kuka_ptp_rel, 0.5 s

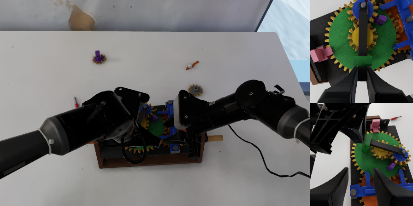R joints 24 87 -52 55 55 -97, 233 -46 166, 1 70 -71, 100 -4 -3, 39. L joints -51 90 -65 7 56 -35, 229 50 140, 22 -9 -97, -33 -94 1, 14. Camera 2 4 683, 52 -3 -85, -2 -100 2

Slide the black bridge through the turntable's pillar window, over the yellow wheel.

R: GRIP(40.1)
L: PTP_REL {A1 0.16, A2 -0.65, A3 -0.86, A4 -0.56, A5 1.45, A6 0.54}
L: GRIP(26.3)
